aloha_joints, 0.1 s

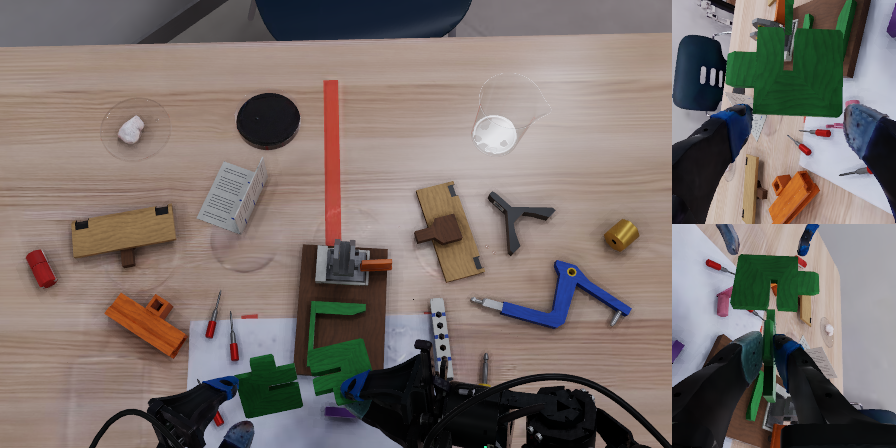R joints 4 43 -50 86 -43 1 37, 194 -11 130, 23 92 -32, 58 13 80, 6. L joints 10 -57 61 96 30 28 0, 188 96 109, 69 -59 -41, -58 -13 -80, 58. Camera 125 2 814, 33 -1 -94, -3 -100 0
[0.172, -0.990, 1.069, 1.680, 0.520, 0.493, 0.001, 0.61, 0.065, 0.755, -0.877, 1.506, -0.754, 0.025, 0.641, 0.06]

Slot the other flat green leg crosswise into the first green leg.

[0.166, -0.965, 1.071, 1.688, 0.540, 0.471, 0.026, 0.50, 0.065, 0.755, -0.877, 1.506, -0.754, 0.025, 0.641, 0.00]
